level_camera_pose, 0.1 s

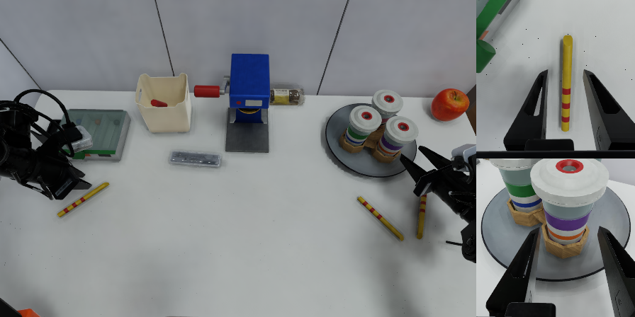R 385 566 341, -37 23 90, 92 -1 38, 49. L -339 595 292, 26 94 23, 67 0 -75, 31. Camera 656, 0 86 50, 100 0 0
R596642335463523590592499538049 L415649323526594523567500425031

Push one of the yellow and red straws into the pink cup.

R596641333469535589595504531032 L415649323526594523567500425032
